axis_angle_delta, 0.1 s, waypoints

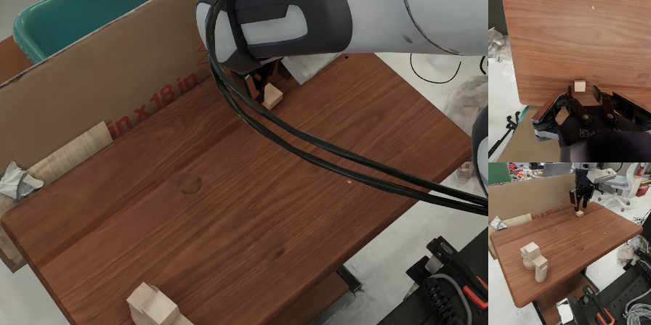R 678 -78 44, -1 0 -100, -16 99 0, 55. Camera 259 283 822, 38 -28 -88, -60 -80 0

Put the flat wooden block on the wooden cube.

position: 0.2 -0.1 -2.5; rotation: -0.28 -0.88 -0.38 0.4; gripper: 5.5
